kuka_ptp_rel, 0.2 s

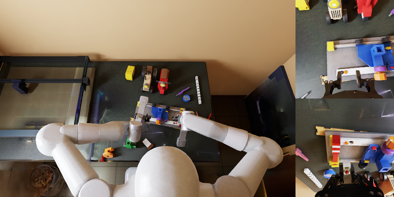R joints 63 46 -80 -114 -44 -18 80, 412 -130 99, 36 0 -93, 4 100 2, 13. L joints -83 40 111 -119 -120 2 62, 430 79 109, 61 -13 -78, -21 -98 1, 31. Camera 36 52 1191, 42 0 -91, 0 -100 0

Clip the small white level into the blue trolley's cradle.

R: PTP_REL {A1 7.33, A2 -6.37, A3 -6.21, A4 5.39, A5 6.65, A6 4.86, A7 0.01}
R: GRIP(0.0)
L: PTP_REL {A1 -0.37, A2 3.67, A3 1.36, A4 -1.49, A5 3.06, A6 0.18, A7 -2.53}
L: GRIP(31.5)
